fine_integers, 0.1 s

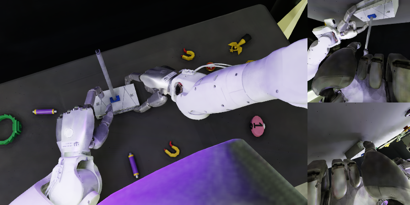R 518 -44 15, 6 64 -76, -100 10 0, 69, tips -38 -56 204, -37 -138 202, -14 -76 99, 6 -79 90, 22 -88 79. L 480 44 146, 58 -59 -56, 79 26 55, 21, tips -43 81 195, -40 109 194, -18 73 100, 1 74 93, 22 80 85. Camera 187 29 789, 35 -14 -93, -37 -93 0
51795,-4431,1472,-17161,18882,6245,6899,-3754,-5632,20440,-3669,-13807,20229,-1361,-7635,9949,592,-7902,9019,2223,-8780,7922,47951,4378,14643,14877,15705,-419,2141,-4285,8083,19490,-3960,10889,19388,-1826,7331,9994,103,7412,9309,2157,8033,8534

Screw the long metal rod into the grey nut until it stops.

51797,-4429,1475,-17158,18888,6245,2623,-3749,-5632,20440,-3659,-13788,20229,-1361,-7635,9948,592,-7902,9019,2223,-8780,7922,48246,4265,13729,13306,16286,-1324,2389,-4276,8100,19484,-3956,10877,19383,-1826,7331,9994,107,7407,9315,2157,8033,8534
